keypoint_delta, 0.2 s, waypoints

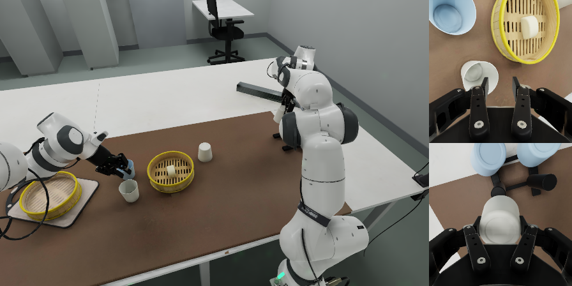R 375 715 1030, -6 100 2, 3 3 -100, 63. L -368 745 623, 49 87 7, 87 -50 4, 40. Camera 897, 0 68 74, 100 0 0

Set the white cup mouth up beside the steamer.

R452485456457495455452490535 L498505531551435495568470496
